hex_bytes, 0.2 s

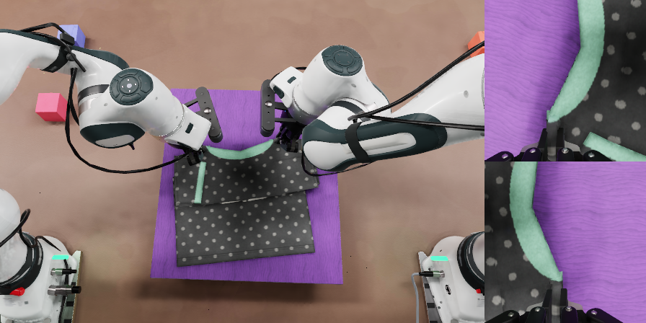R 90 911 391, -22 97 0, 2 0 100, 12. L -117 911 365, 22 97 7, 29 0 -96, 12. Camera 1032, -1 94 34, 100 1 0

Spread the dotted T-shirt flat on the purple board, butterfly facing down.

800800800800800800FFF805800808800800800FFF
